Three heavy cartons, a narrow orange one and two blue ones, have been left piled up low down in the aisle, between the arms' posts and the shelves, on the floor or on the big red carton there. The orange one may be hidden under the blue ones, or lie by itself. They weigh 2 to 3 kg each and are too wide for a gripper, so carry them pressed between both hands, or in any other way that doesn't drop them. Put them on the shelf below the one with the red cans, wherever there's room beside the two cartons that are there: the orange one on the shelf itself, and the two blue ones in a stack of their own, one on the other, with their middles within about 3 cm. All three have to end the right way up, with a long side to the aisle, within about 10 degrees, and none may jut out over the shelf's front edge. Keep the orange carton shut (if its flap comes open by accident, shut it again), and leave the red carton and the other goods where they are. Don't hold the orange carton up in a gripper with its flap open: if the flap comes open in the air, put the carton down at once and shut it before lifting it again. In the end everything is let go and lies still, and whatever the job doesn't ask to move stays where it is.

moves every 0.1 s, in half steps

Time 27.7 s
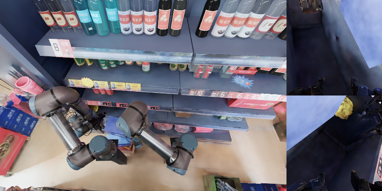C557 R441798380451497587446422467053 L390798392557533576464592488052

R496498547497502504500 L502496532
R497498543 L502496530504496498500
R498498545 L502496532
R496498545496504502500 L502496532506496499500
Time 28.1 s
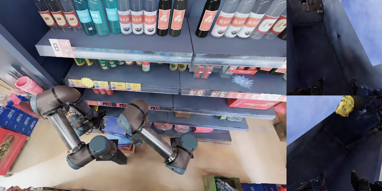C557 R440797385452497588447421468053 L391798395556531577465593488052

R496498547 L502496534506498499500
R495500541 L502496530506498499500
R495500543496504502500 L502496530506498499500
R495500543 L502496532506498499500
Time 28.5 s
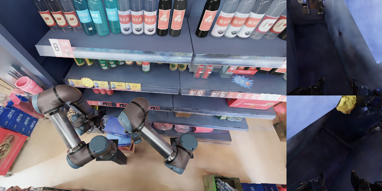C557 R440797390453498588447420470053 L391798399555529578465593490052

R495500543 L504498532508498499500
R494502545496504502500 L502498534508498497500
R494502547 L502500534510496497500
R495504539 L504502528508498497500
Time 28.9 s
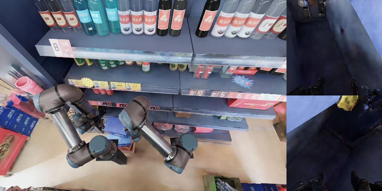C557 R439797396454499589448420472053 L391797402555526579466594493052

R495504541496504502500 L504504530508498499500
R493506541 L504506530510498499500
R493510543496504502500 L504508532510498499500
R493512543496504501500 L504510534512496498500
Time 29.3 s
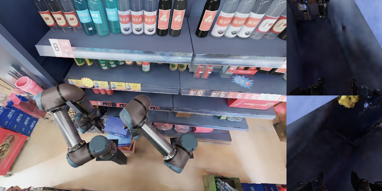C557 R438798401456499590448419473053 L392798406554523581467594496052

R494512533 L505508526510498499500
R496516531496504501500 L505510526510498499500
R496516529 L505510524510498499500
R495516523 L504510520508498499500
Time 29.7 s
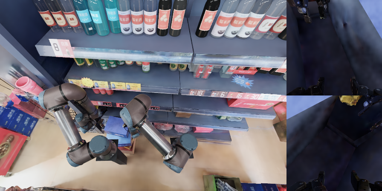C557 R437799405457500590448418475053 L392799409554519582468595499052

R495518523496504501500 L504512520506498499500
R495518521 L504514520506500499500
R495520521 L504516520
R495520521498504498500 L503516522506500499500
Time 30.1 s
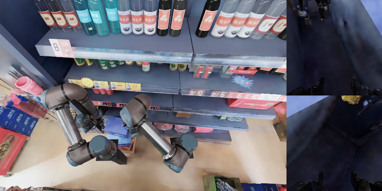C557 R436800408458501591448418477053 L393801411553517583468595501052

R496518515 L504512518
R496518513 L504512516
R497518510 L504512514
R497518508498502498500 L504512514
